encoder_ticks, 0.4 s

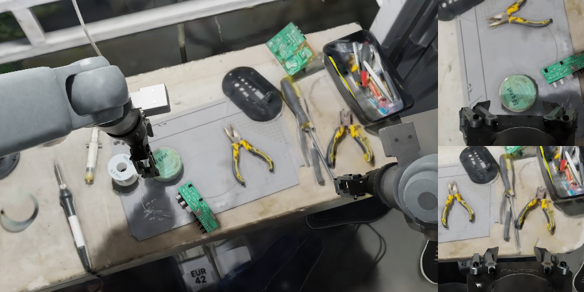R joints 56 33 -111 125 129 -18 40, 411 -192 128, 36 10 -93, 28 -96 0, 62. L joints 137 44 -79 -96 -57 38 30, 460 195 68, 4 -17 -98, -97 -25 0, 88. Camera 121 43 965, 38 2 -93, 6 -100 0
2690,2428,781,3470,3520,1838,2507,62,3609,2553,1150,960,1395,2477,2395,88

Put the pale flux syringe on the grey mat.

2690,2428,781,3470,3520,1838,2507,62,3469,2524,1297,885,1007,2519,2114,88
